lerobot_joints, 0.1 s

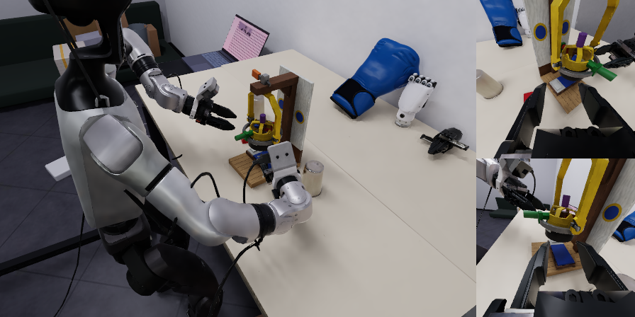R joints -41 -44 40 42 55 -33 70, 327 -90 114, 26 96 -5, 95 -25 17, 42. L joints -79 74 -109 -38 -80 -21 37, 299 63 130, 78 -50 -37, -53 -85 4, 51. Camera -11 -546 585, 36 67 -65, 88 -48 -1
{"right_j1.pos": -41.3, "right_j2.pos": -43.8, "right_j3.pos": 39.7, "right_j4.pos": 41.6, "right_j5.pos": 55.1, "right_j6.pos": -33.1, "right_j7.pos": 69.5, "right_grip.pos": 51, "left_j1.pos": -79.0, "left_j2.pos": 74.3, "left_j3.pos": -108.6, "left_j4.pos": -37.8, "left_j5.pos": -80.1, "left_j6.pos": -20.6, "left_j7.pos": 36.7, "left_grip.pos": 62}

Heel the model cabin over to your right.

{"right_j1.pos": -36.6, "right_j2.pos": -52.0, "right_j3.pos": 40.2, "right_j4.pos": 30.2, "right_j5.pos": 48.3, "right_j6.pos": -37.4, "right_j7.pos": 59.5, "right_grip.pos": 46, "left_j1.pos": -81.9, "left_j2.pos": 73.0, "left_j3.pos": -109.0, "left_j4.pos": -33.7, "left_j5.pos": -93.3, "left_j6.pos": -13.5, "left_j7.pos": 35.6, "left_grip.pos": 63}
